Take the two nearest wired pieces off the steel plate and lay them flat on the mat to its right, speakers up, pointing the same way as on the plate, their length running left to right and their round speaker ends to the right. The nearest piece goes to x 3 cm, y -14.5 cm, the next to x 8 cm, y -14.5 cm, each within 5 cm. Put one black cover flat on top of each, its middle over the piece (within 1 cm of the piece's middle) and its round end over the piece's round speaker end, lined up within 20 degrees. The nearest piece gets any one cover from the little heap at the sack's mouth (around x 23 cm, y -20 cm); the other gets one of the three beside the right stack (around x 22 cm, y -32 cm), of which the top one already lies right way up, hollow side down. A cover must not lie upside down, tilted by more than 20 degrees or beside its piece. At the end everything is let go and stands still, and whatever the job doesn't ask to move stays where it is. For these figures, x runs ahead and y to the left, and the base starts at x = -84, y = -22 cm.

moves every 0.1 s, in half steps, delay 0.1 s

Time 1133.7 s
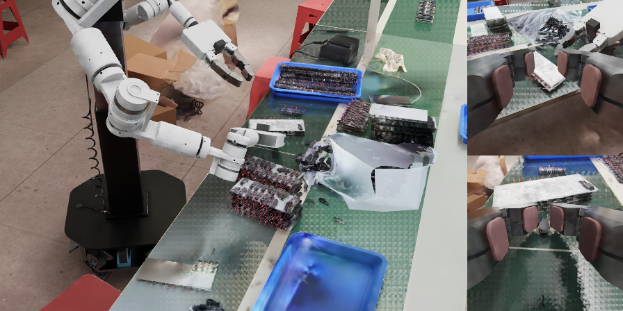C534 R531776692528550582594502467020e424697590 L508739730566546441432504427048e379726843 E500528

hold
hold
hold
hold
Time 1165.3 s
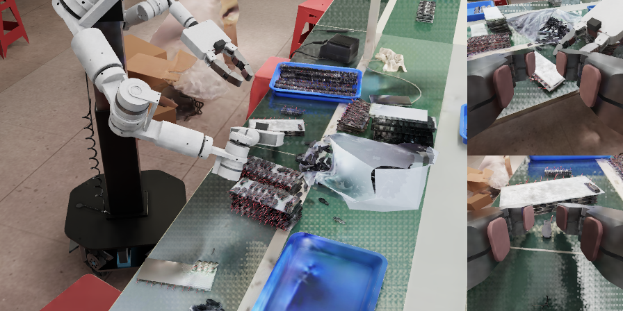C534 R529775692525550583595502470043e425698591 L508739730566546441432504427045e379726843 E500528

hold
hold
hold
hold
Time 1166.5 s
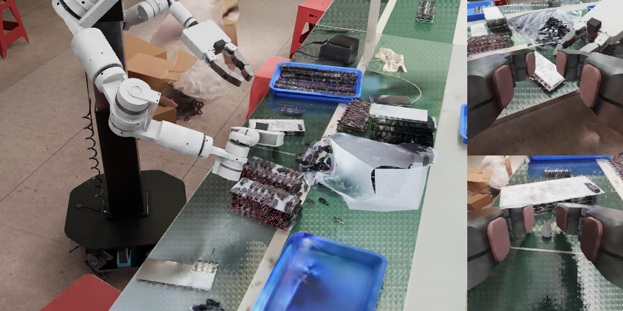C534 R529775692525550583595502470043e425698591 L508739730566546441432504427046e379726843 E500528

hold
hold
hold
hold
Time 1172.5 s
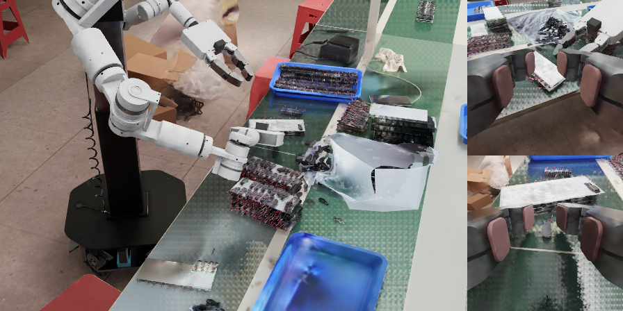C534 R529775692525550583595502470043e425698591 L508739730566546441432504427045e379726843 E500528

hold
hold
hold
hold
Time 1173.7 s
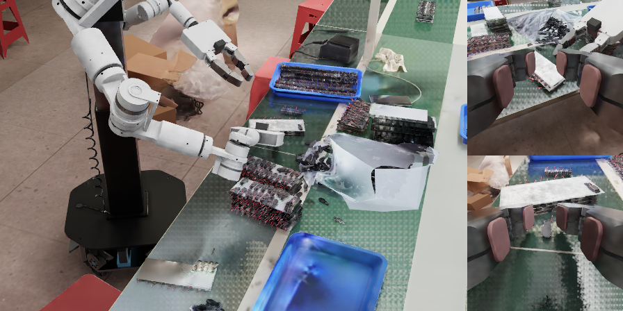C534 R529775692525550583595502470043e425698591 L508739730566546441432504427045e379726843 E500528

hold
hold
hold
hold
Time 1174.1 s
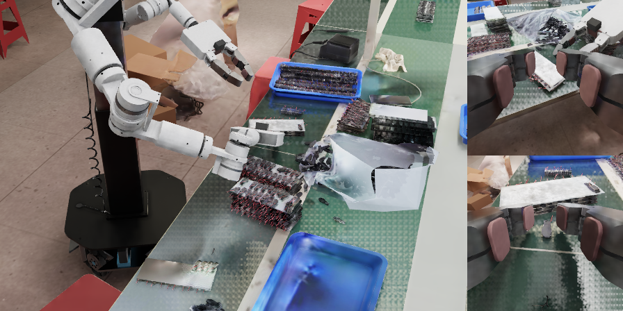C534 R529775692525550583595502470043e425698591 L508739730566546441432504427045e379726843 E500528

hold
hold
hold
hold
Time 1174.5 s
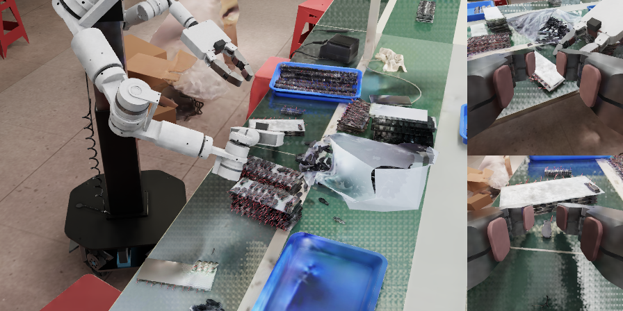C534 R529775692525550583595502470043e425698591 L508739730566546441432504427044e379726843 E500528

hold
hold
hold
hold
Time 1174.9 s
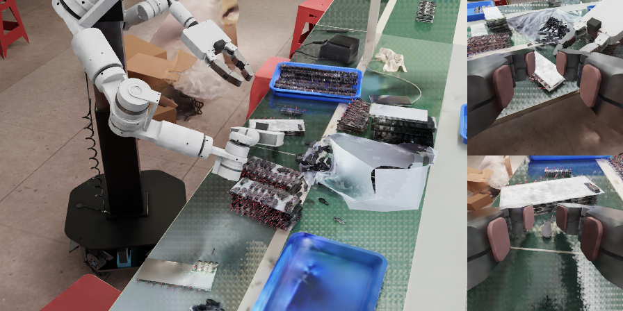C534 R529775692525550583595502470043e425698591 L508739730566546441432504427046e379726843 E500528

hold
hold
hold
hold
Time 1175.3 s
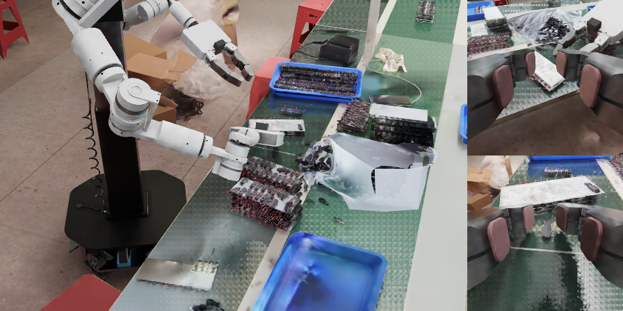C534 R529775692525550583595502470043e425698591 L508739730566546441432504427044e379726843 E500528

hold
hold
hold
hold
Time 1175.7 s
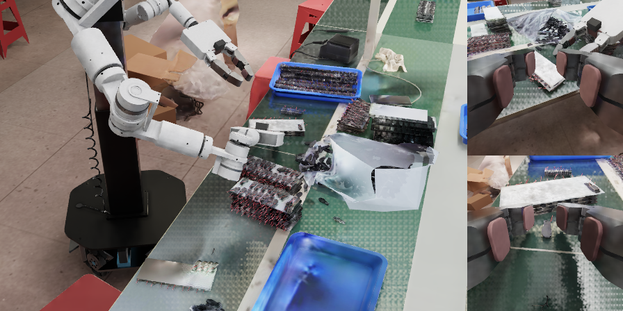C534 R529775692525550583595502470043e425698591 L508739730566546441432504427046e379726843 E500528

hold
hold
hold
hold
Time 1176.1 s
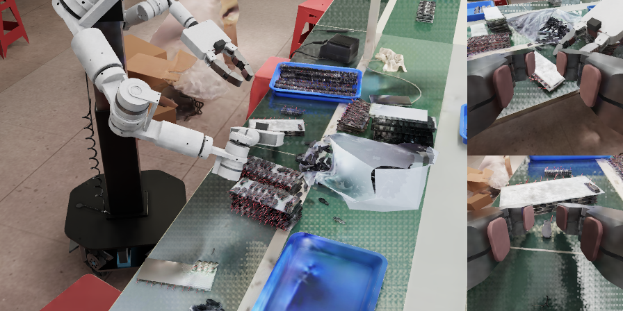C534 R529775692525550583595502470043e425698591 L508739730566546441432504427047e379726843 E500528

hold
hold
hold
hold
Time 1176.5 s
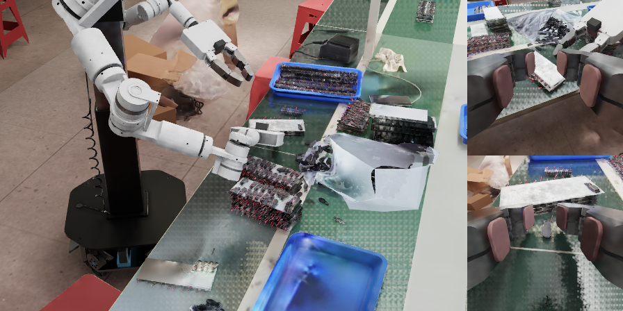C534 R529775692525550583595502470043e425698591 L508739730566546441432504427047e379726843 E500528

hold
hold
hold
hold
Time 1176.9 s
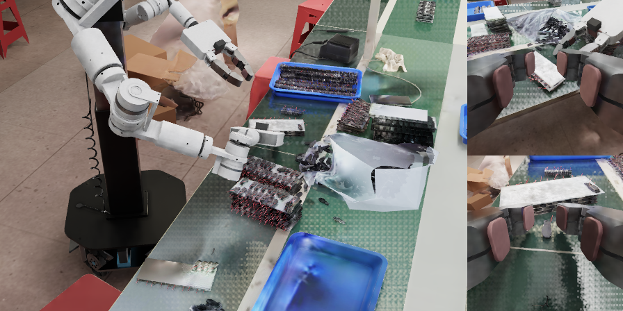C534 R529775692525550583595502470043e425698591 L508739730566546441432504427047e379726843 E500528

hold
hold
hold
hold
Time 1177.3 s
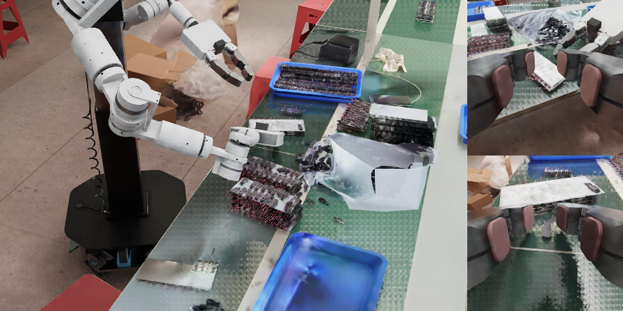C534 R529775692525550583595502470043e425698591 L508739730566546441432504427047e379726843 E500528

hold
hold
hold
hold
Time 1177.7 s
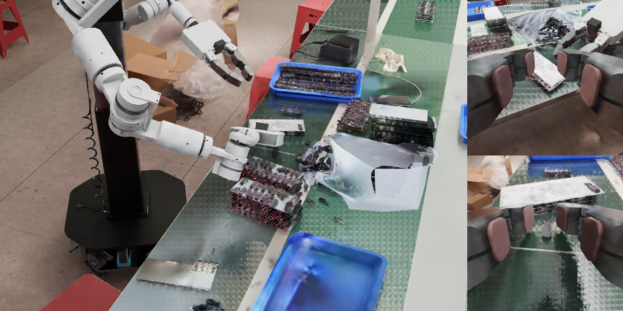C534 R529775692525550583595502470043e425698591 L508739730566546441432504427048e379726843 E500528

hold
hold
hold
hold
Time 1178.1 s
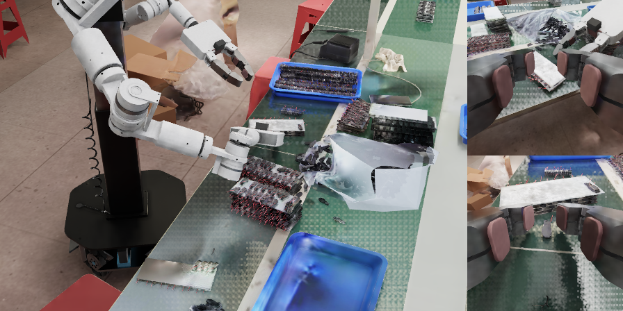C534 R529775692525550583595502470043e425698591 L508739730566546441432504427048e379726843 E500528

hold
hold
hold
hold
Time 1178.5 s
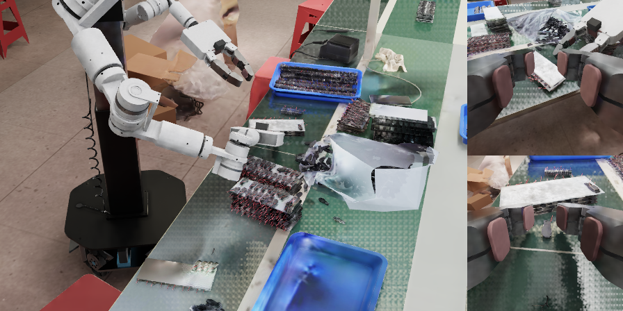C534 R529775692525550583595502470043e425698591 L508739730566546441432504427048e379726843 E500528

hold
hold
hold
hold
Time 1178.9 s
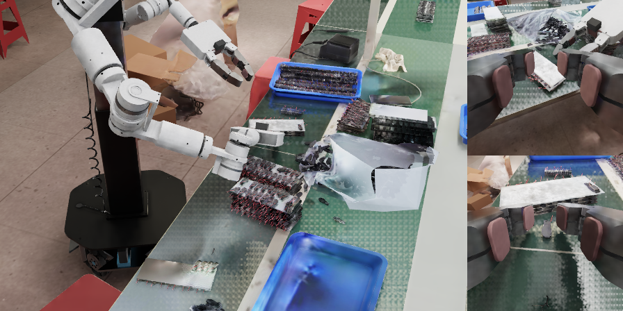C534 R529775692525550583595502470043e425698591 L508739730566546441432504427048e379726843 E500528

hold
hold
hold
hold
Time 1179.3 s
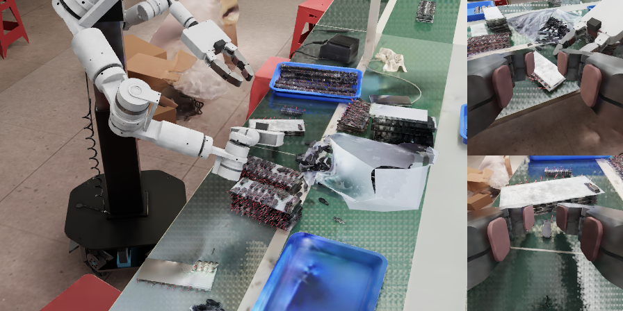C534 R529775692525550583595502470043e425698591 L508739730566546441432504427048e379726843 E500528

hold
hold
hold
hold
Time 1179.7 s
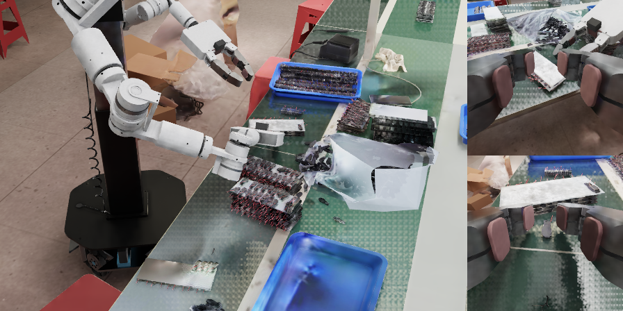C534 R529775692525550583595502470043e425698591 L508739730566546441432504427047e379726843 E500528

hold
hold
hold
hold
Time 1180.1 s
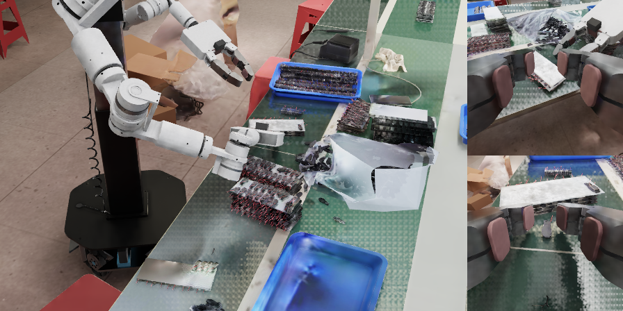C534 R529775692525550583595502470043e425698591 L508739730566546441432504427047e379726843 E500528

hold
hold
hold
hold
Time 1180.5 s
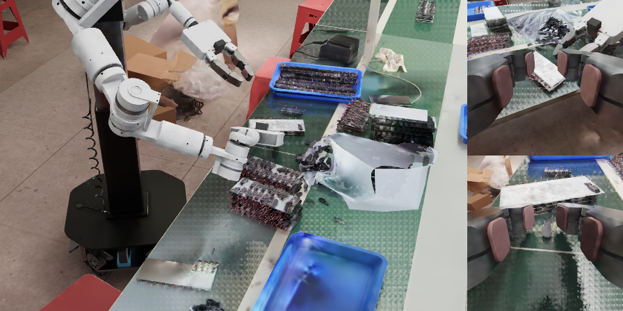C534 R529775692525550583595502470043e425698591 L508739730566546441432504427046e379726843 E500528

hold
hold
hold
hold
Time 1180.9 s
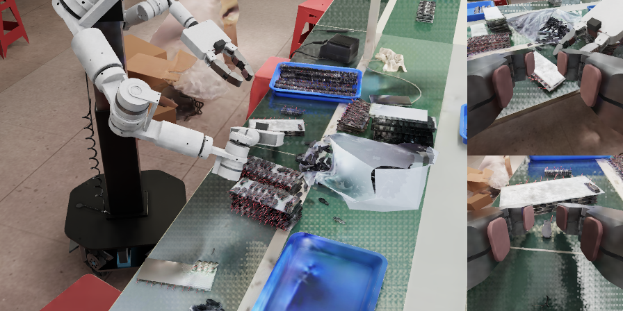C534 R529775692525550583595502470043e425698591 L508739730566546441432504427046e379726843 E500528

hold
hold
hold
hold
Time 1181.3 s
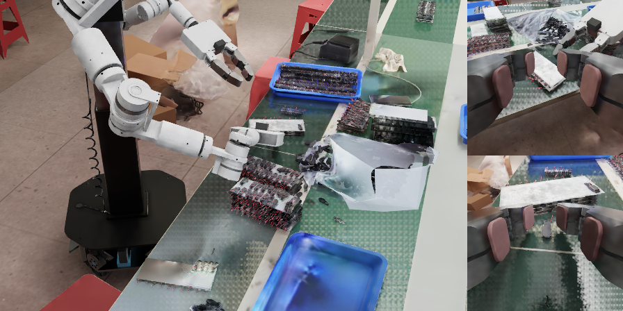C534 R529775692525550583595502470043e425698591 L508739730566546441432504427046e379726843 E500528

hold
hold
hold
hold
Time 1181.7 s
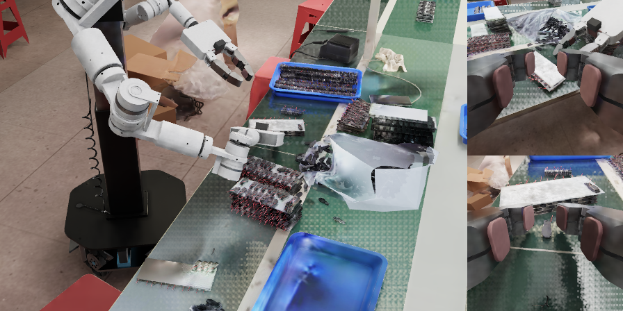C534 R529775692525550583595502470043e425698591 L508739730566546441432504427046e379726843 E500528

hold
hold
hold
hold
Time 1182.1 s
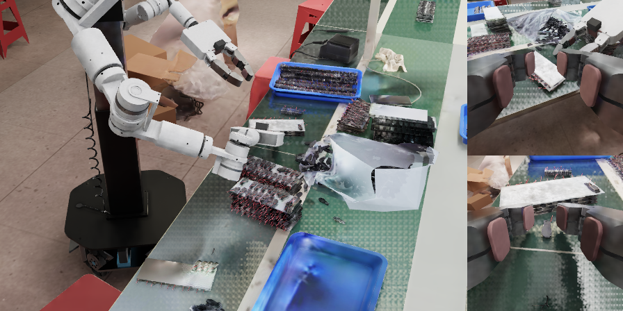C534 R529775692525550583595502470043e425698591 L508739730566546441432504427045e379726843 E500528

hold
hold
hold
hold
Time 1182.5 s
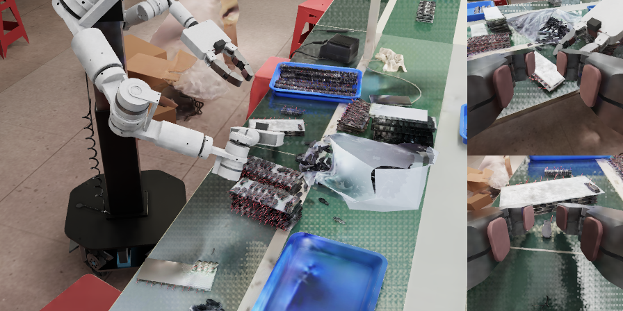C534 R529775692525550583595502470043e425698591 L508739730566546441432504427045e379726843 E500528

hold
hold
hold
hold
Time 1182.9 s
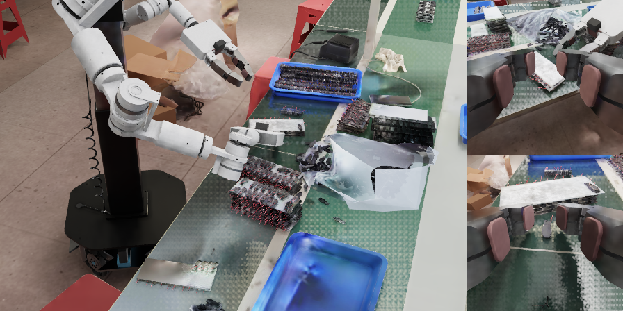C534 R529775692525550583595502470043e425698591 L508739730566546441432504427045e379726843 E500528

hold
hold
hold
hold
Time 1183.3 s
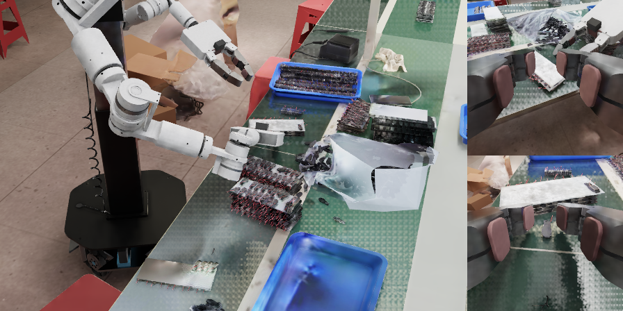C534 R529775692525550583595502470043e425698591 L508739730566546441432504427045e379726843 E500528

hold
hold
hold
hold
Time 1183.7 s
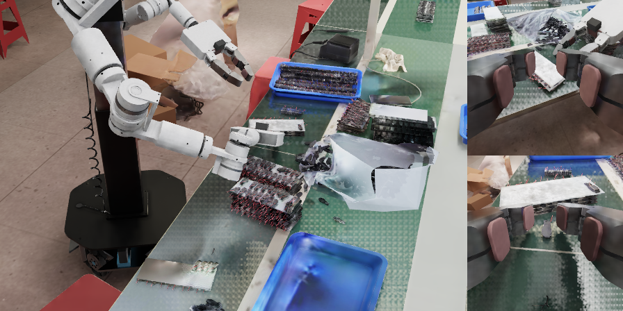C534 R529775692525550583595502470043e425698591 L508739730566546441432504427045e379726843 E500528

hold
hold
hold
hold
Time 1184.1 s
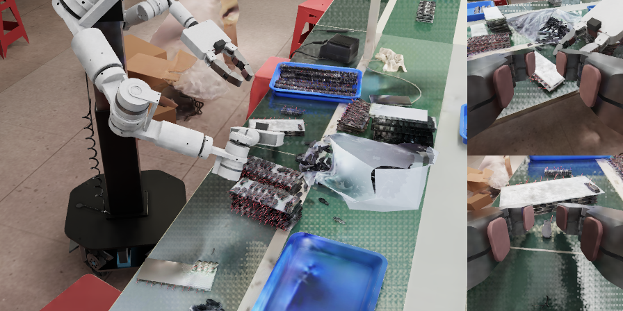C534 R529775692525550583595502470043e425698591 L508739730566546441432504427046e379726843 E500528

hold
hold
hold
hold
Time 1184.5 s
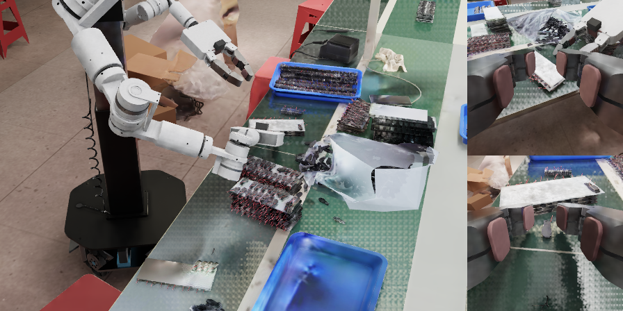C534 R529775692525550583595502470043e425698591 L508739730566546441432504427046e379726843 E500528

hold
hold
hold
hold
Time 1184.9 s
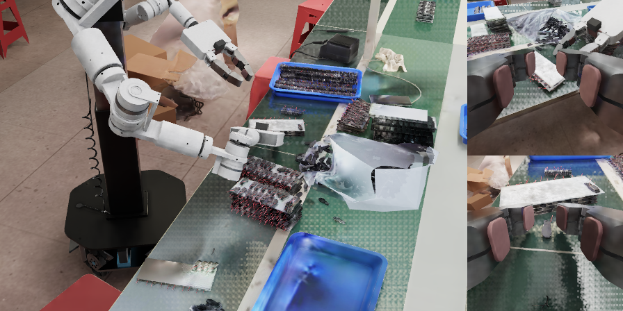C534 R529775692525550583595502470043e425698591 L508739730566546441432504427046e379726843 E500528

hold
hold
hold
hold
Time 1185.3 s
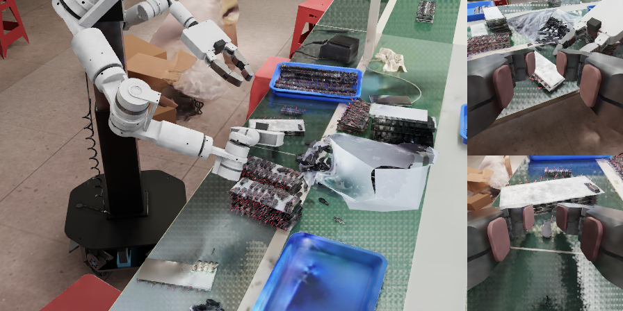C534 R529775692525550583595502470043e425698591 L508739730566546441432504427046e379726843 E500528

hold
hold
hold
hold
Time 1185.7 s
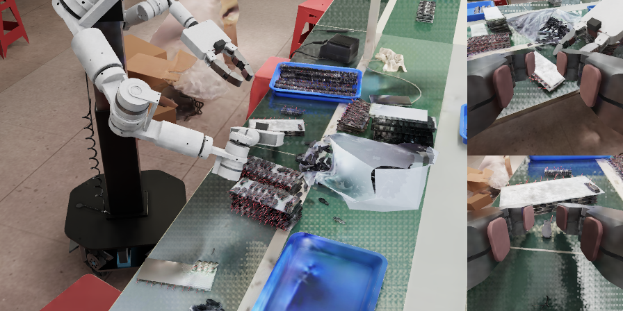C534 R529775692525550583595502470043e425698591 L508739730566546441432504427047e379726843 E500528

hold
hold
hold
hold
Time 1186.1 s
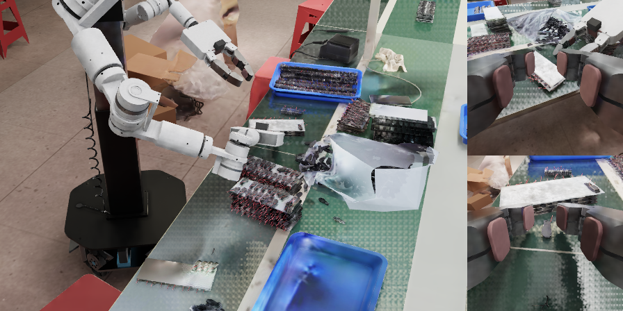C534 R529775692525550583595502470043e425698591 L508739730566546441432504427047e379726843 E500528

hold
hold
hold
hold
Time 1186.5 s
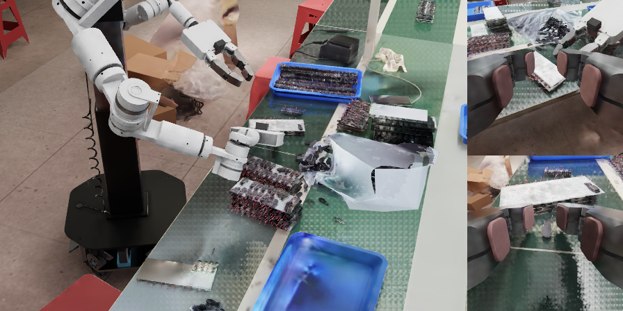C534 R529775692525550583595502470043e425698591 L508739730566546441432504427047e379726843 E500528

hold
hold
hold
hold
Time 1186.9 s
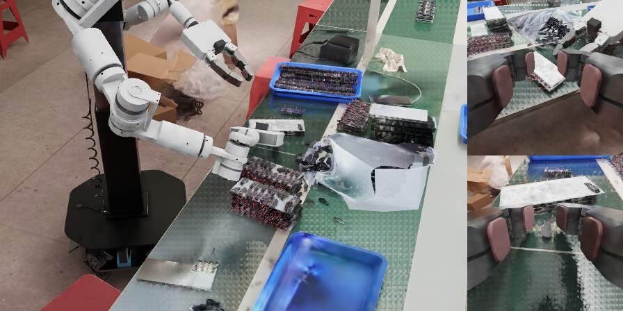C534 R529775692525550583595502470043e425698591 L508739730566546441432504427048e379726843 E500528

hold
hold
hold
hold
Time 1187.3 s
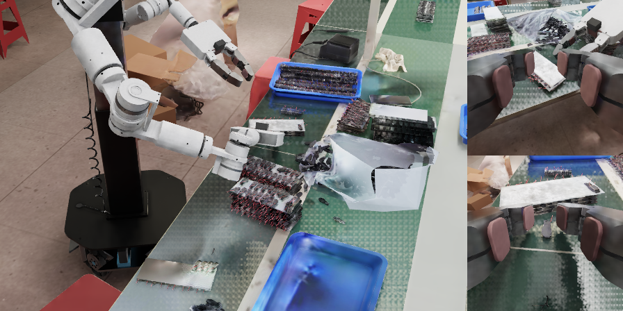C534 R529775692525550583595502470043e425698591 L508739730566546441432504427048e379726843 E500528

hold
hold
hold
hold
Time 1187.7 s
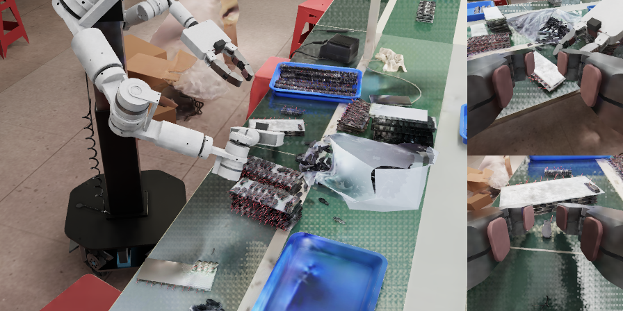C534 R529775692525550583595502470043e425698591 L508739730566546441432504427048e379726843 E500528

hold
hold
hold
hold
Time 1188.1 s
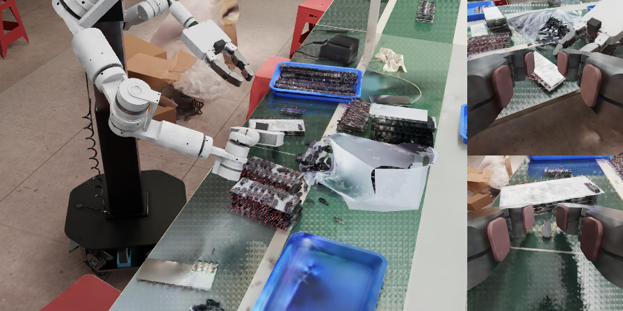C534 R529775692525550583595502470043e425698591 L508739730566546441432504427047e379726843 E500528

hold
hold
hold
hold
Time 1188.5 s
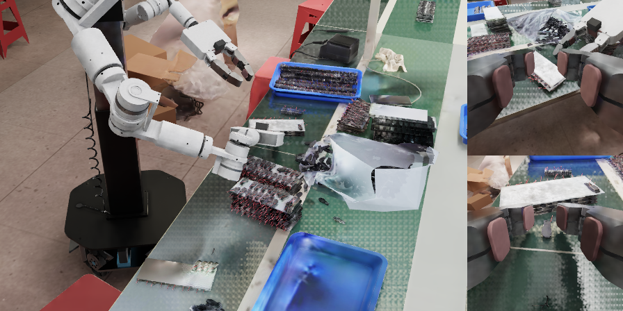C534 R529775692525550583595502470043e425698591 L508739730566546441432504427047e379726843 E500528

hold
hold
hold
hold
